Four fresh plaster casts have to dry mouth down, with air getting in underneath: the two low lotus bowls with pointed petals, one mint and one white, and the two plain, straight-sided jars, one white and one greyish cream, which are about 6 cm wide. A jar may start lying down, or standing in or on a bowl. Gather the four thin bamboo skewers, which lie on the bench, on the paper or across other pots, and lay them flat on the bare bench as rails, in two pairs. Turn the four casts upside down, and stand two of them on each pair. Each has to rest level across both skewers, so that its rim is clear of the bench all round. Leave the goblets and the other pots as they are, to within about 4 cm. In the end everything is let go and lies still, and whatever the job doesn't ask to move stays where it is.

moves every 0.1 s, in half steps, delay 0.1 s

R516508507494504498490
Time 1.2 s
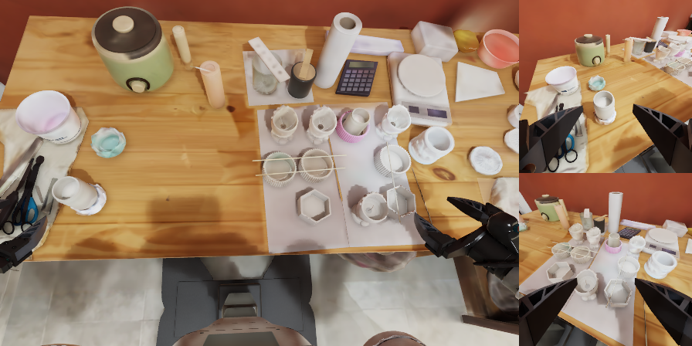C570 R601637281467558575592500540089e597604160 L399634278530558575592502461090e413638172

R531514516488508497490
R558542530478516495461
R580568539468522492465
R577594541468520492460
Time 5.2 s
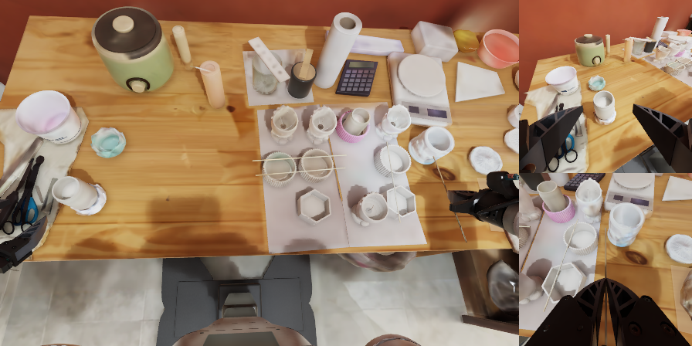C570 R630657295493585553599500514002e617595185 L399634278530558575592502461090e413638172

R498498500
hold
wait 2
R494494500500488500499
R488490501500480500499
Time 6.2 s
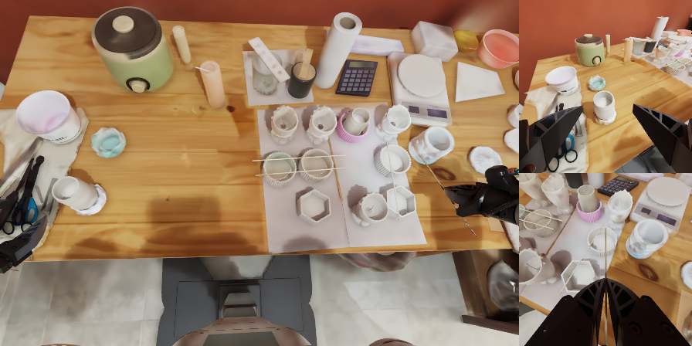C570 R622651296472585545586501551002e619590192 L399634278530558575592502461090e413638172

R441468516500440498499
R418468523500442500499
R394478527502450500499
R384486530502462498499
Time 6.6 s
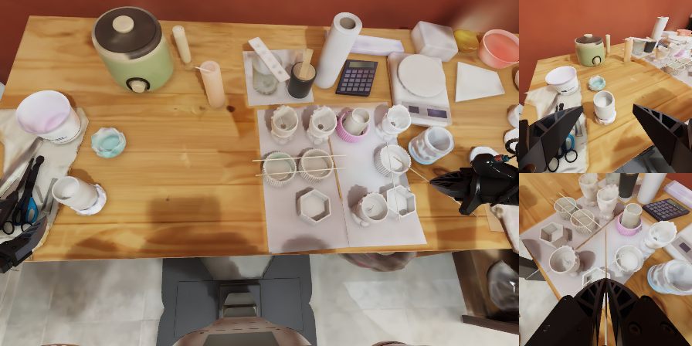C570 R606645299457585531559500581002e622590203 L399634278530558575592502461090e413638172

R372494527500470500499
R370496529500476500499
R370496531502480500499
R370494531502480500499
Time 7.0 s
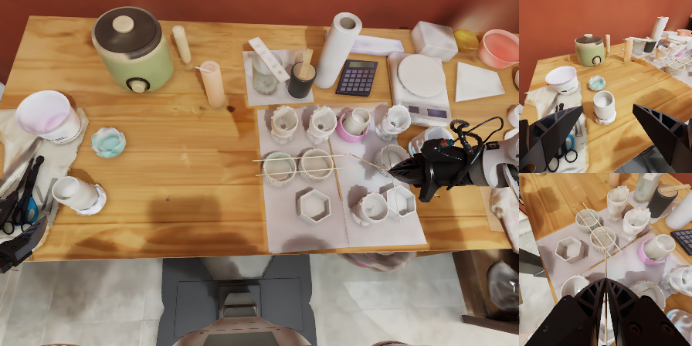C570 R580645305452585522544501590002e623592215 L399634278530558575592502461090e413638172

R370496529502478500499
R368496529502478500499
R370496529502480500499
R370494529502480500499
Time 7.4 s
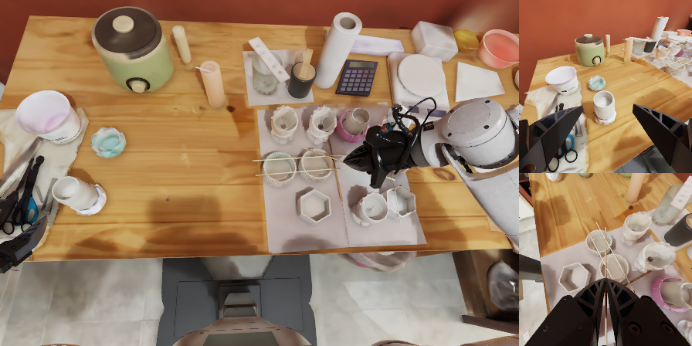C570 R554645311450585516531501595002e620594232 L399634278530558575592502461090e413638172

R370494529502480500499
R370496529502480500499
R370496529502480500499
R370496529502480502499
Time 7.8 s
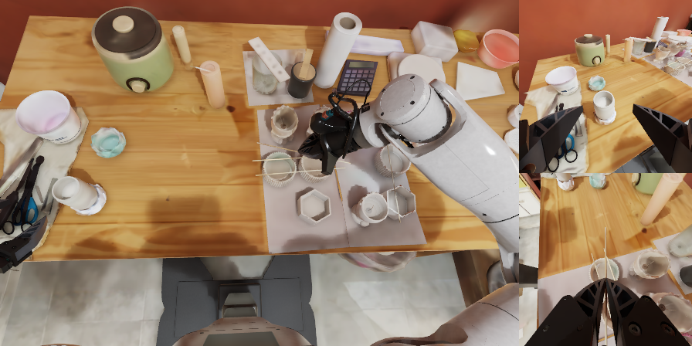C570 R528644317448585509518500598002e611596252 L399634278530558575592502461090e413638172

R372498529500480502499
R372500529500480500499
R374514530502482498499
R378528528502484498499
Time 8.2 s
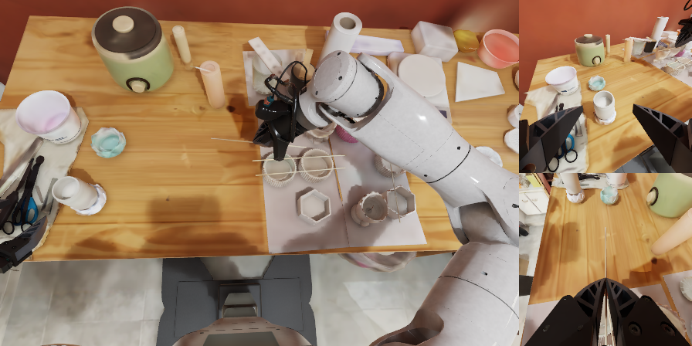C570 R501645323447585502504500600002e595597270 L399634278530558575592502461090e413638172

R394558525500488500499
R408584522500492500499
R431610513e432534525
R443618508e441538518
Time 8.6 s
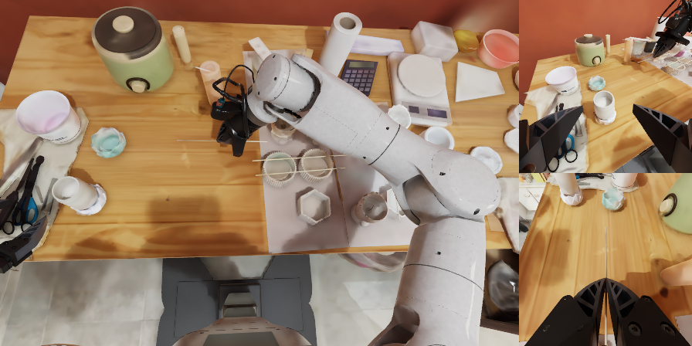C570 R482660327446584500498499600002e579602280 L399634278530558575592502461090e413638172

R470606506
R482588501
R494556504
R498534500
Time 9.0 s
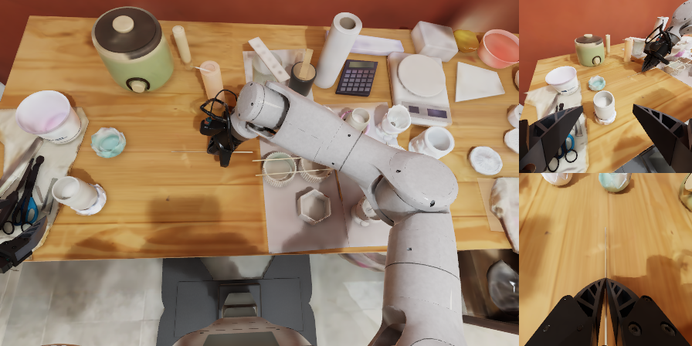C570 R477678328447585499498500600002e572608281 L399634278530558575592502461090e413638172

R500512502
R500504500
hold
hold
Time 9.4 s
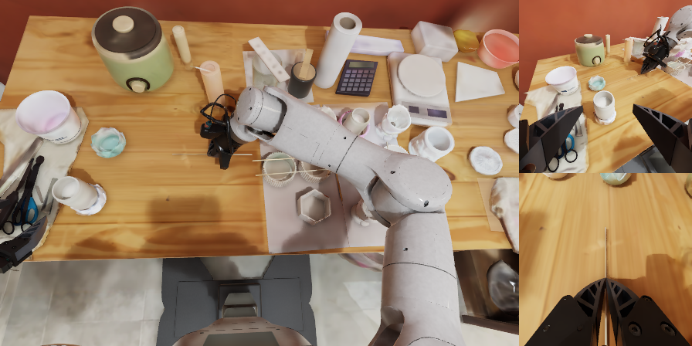C570 R477680328447585499498500600002e571610281 L399634278530558575592502461090e413638172

hold
R502502500500500500514
R502500500500500500514
R500500500500500500509
hold
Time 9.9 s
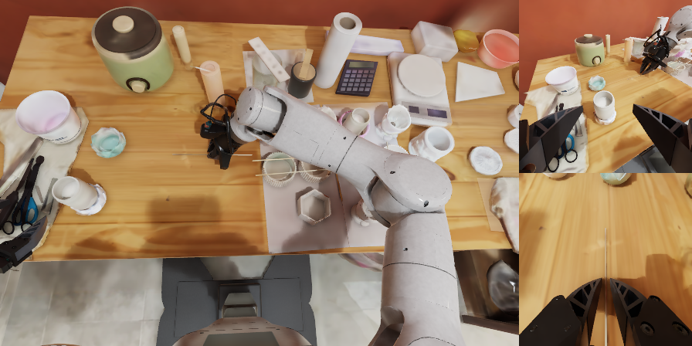C570 R477680328447585499498500600014e571610281 L399634278530558575592502461090e413638172

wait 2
R502484500
R502466500
R524428500500508500500
R544400499502516498500
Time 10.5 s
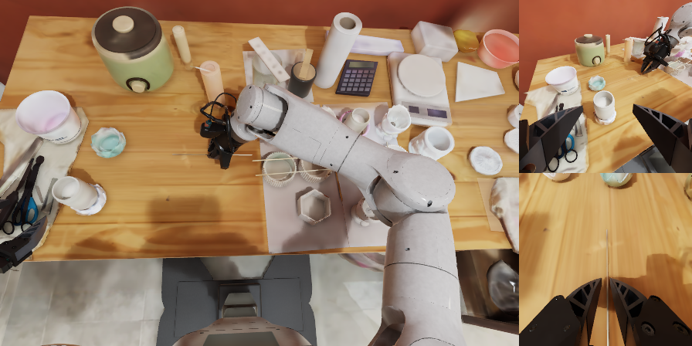C570 R479674327448585499500502600014e576608280 L399634278530558575592502461090e413638172

R576406497502528498500
R597420491502536500500
R617450486500542500500
R624474480498544500500e603478427
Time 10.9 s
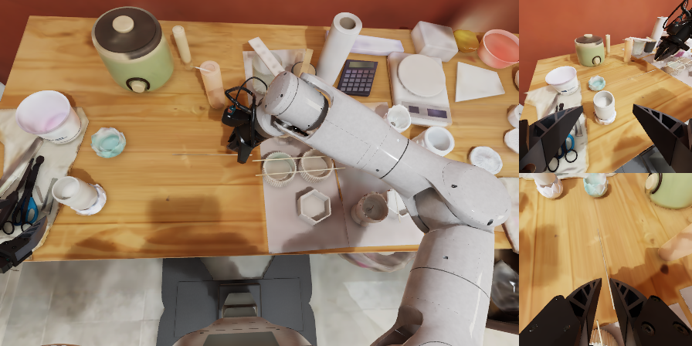C570 R498658326451586513526500597014e592603271 L399634278530558575592502461090e413638172

R630492479498546498500e598454420
R635494483500546496500
R634498479498546496500
R632498479498546498500e565474404
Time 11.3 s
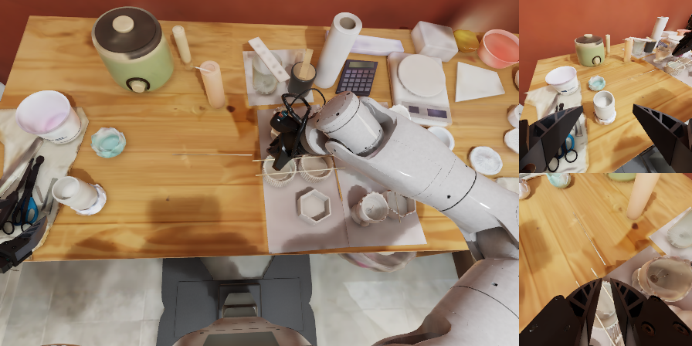C570 R524658322459587527557502582014e610598254 L399634278530558575592502461090e413638172

R632496481498546498500
R632496481498546498500
R632496481498546498500
R630498479498546498500
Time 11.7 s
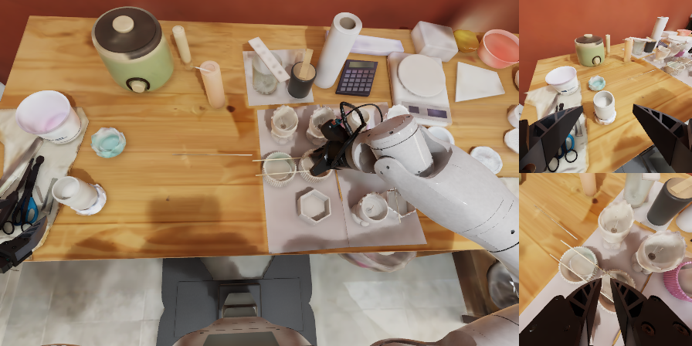C570 R552657318471588537581502559014e620595235 L399634278530558575592502461090e413638172

R630498479498548498500
R630500479498548498500
R630502481496546498500
R630506479494546498500
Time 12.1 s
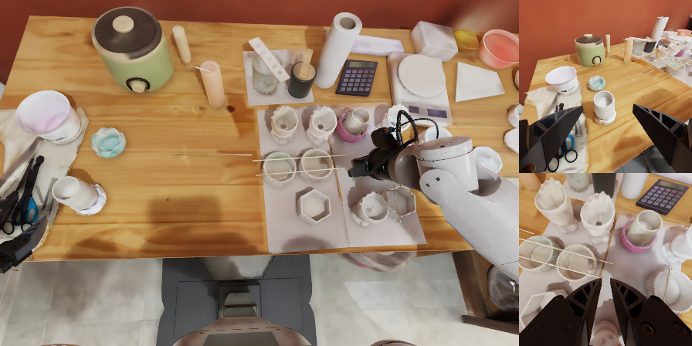C570 R578658313487589543596501528014e623593219 L399634278530558575592502461090e413638172

R622520480490544497500
R612534481486540497500
R575534487486528499500
R547528493488518499500
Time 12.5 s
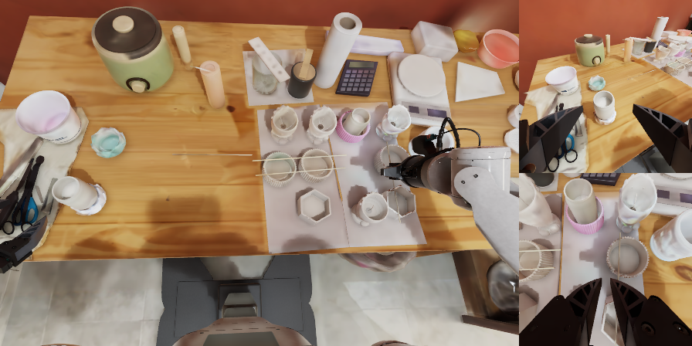C570 R600663310500593537600500500014e623592213 L399634278530558575592502461090e413638172

R518514497494506500500
R504504498
R498500500
hold
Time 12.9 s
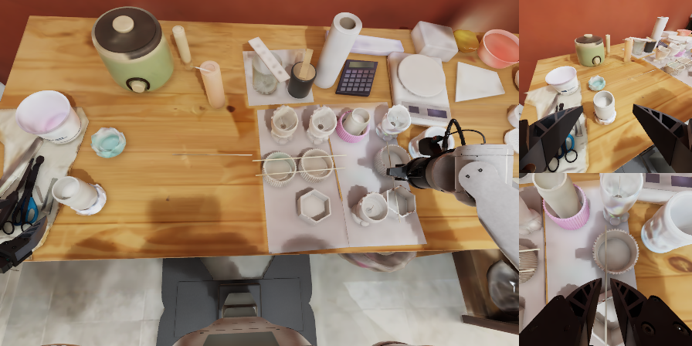C570 R603665310501594535600500498014e623592214 L399634278530558575592502461090e413638172

hold
R500510498
R500520498
R500526498
R502524498
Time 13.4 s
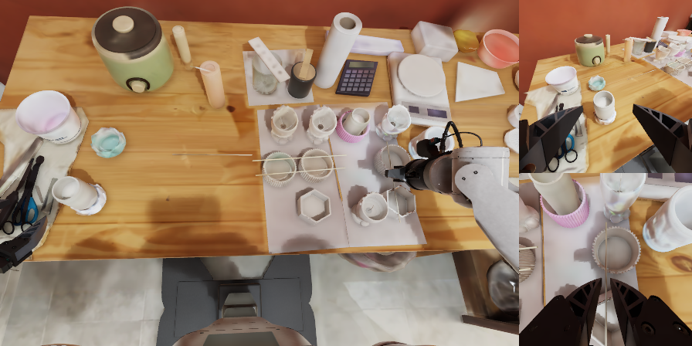C570 R603668309501594535600500498014e623592214 L399634278530558575592502461090e413638172

R500518500
R500514500
R498508502500500502486
R500502500498500502486
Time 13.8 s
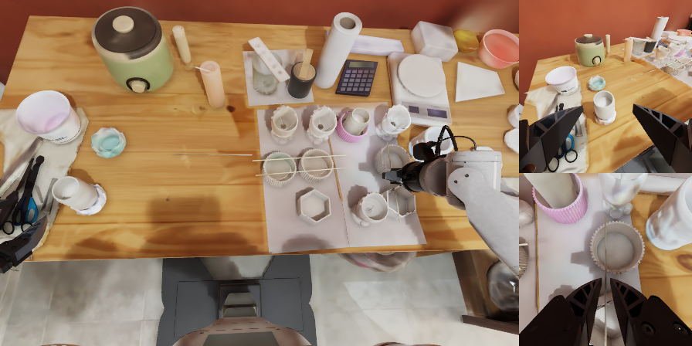C570 R603671309501594534600500498004e623592214 L399634278530558575592502461090e413638172

hold
hold
hold
hold
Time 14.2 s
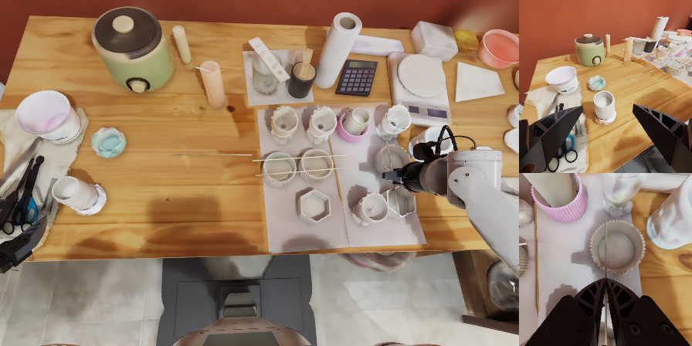C570 R603671309500594534600500498002e623592214 L399634278530558575592502461090e413638172

R500486502
R500472502
R494452506502498498499
R488440505504496498499
R483440507504494500499
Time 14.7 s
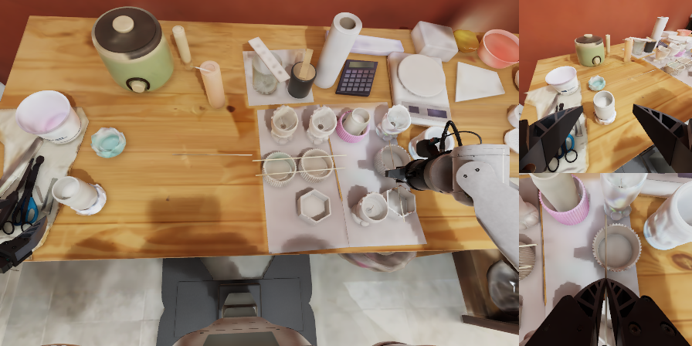C570 R601663309500594533600500499002e623591214 L399634278530558575592502461090e413638172

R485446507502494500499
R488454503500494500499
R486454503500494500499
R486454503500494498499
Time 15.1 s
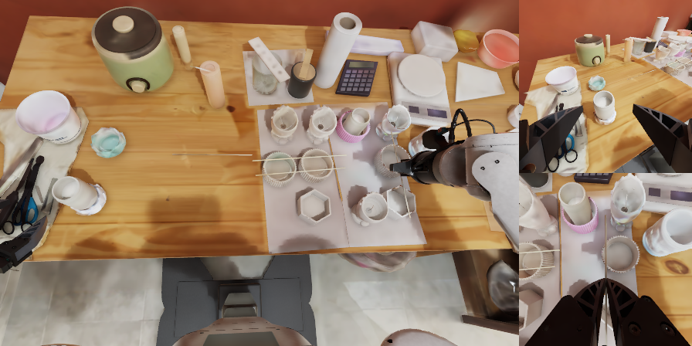C570 R599654310498594534600501503000e623585214 L399634278530558575592502461090e413638172

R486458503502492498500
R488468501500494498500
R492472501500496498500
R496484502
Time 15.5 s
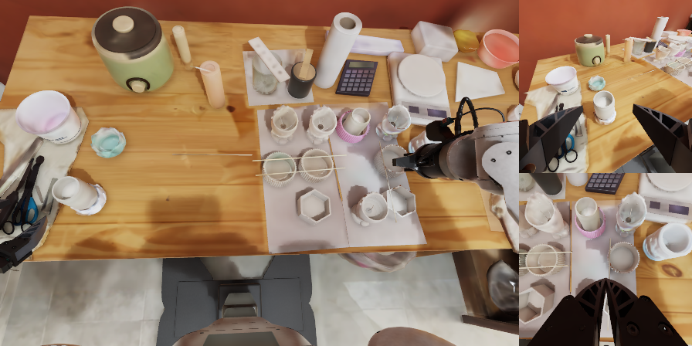C570 R596647310498594534600500507000e622578215 L399634278530558575592502461090e413638172

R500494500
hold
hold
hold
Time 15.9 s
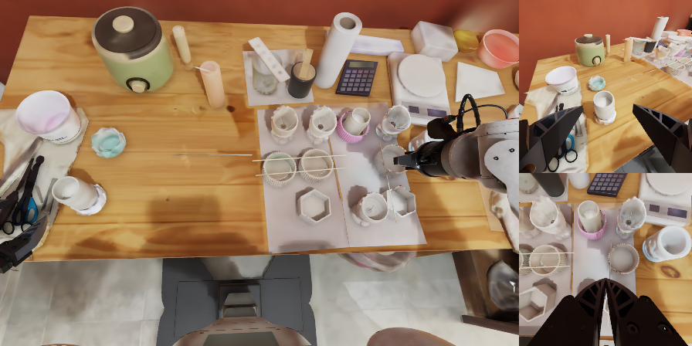C570 R596646310497594534600500507000e621576216 L399634278530558575592502461090e413638172

R504516502494502500514
R508532503488502499509
R514564505484504499511e495494548
R516590507482506499505e494504558
R510578503486506499500
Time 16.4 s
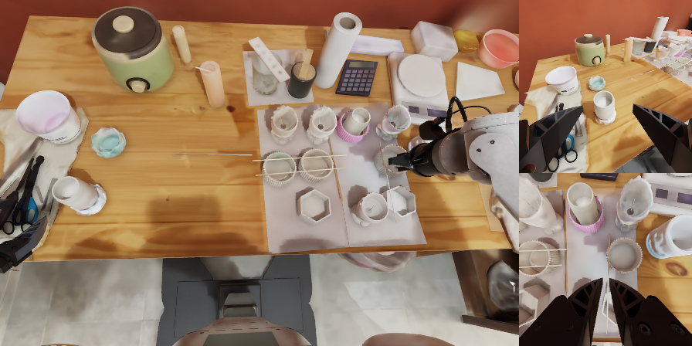C570 R598659311499597523600500504014e620575222 L399634278530558575592502461090e413638172

R506550502494504500500
R504522504e491476519
R502506502e491474511
R506498500
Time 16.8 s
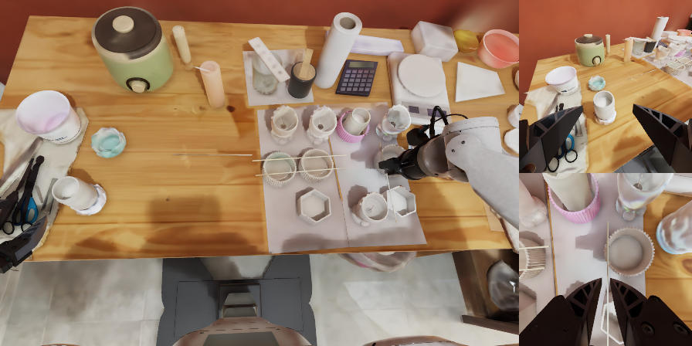C570 R598665311499598521600500503014e619574228 L399634278530558575592502461090e413638172

hold
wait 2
R502510500
R502520500
R500524500e487472521
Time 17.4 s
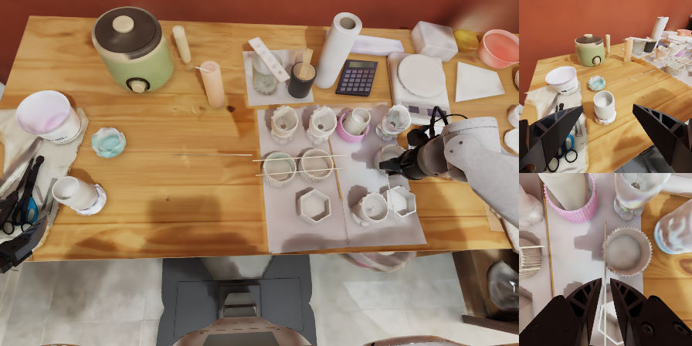C570 R599667311500598521600500503014e619572229 L399634278530558575592502461090e413638172

R500524500e482462525
R508518497
R502516496
R500506500500500500486e489480513
